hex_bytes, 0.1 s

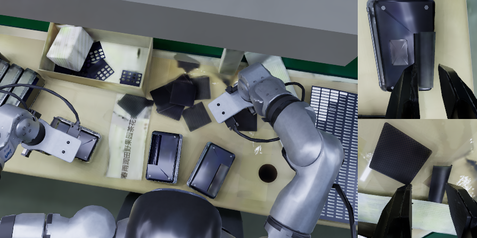R 153 903 207, 8 100 2, -50 2 86, 34. L -260 883 104, 18 98 -11, -40 -3 -92, 21. Camera 935, 0 98 18, 100 0 0

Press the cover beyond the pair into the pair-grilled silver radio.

7F98068038097FD80A9498068047E48008008007F2
